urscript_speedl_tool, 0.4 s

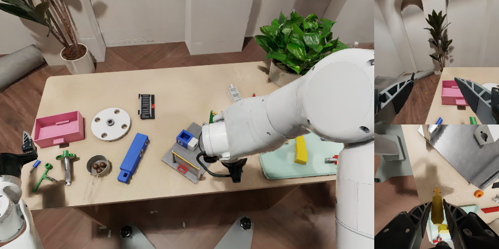R 164 726 311, 28 95 13, -5 -12 99, 24. L -512 610 335, -38 18 91, 92 13 36, 82. Camera 816, 0 85 53, 100 0 0

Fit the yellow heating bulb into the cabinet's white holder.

speedl(in_tool([0.040, 0.029, -0.004, -0.20, 0.60, 0.32]), a=5) # right
rq_move(255) # right
speedl(in_tool([0.000, 0.000, 0.000, 0.00, 0.00, 0.00]), a=5) # left
rq_move(0) # left
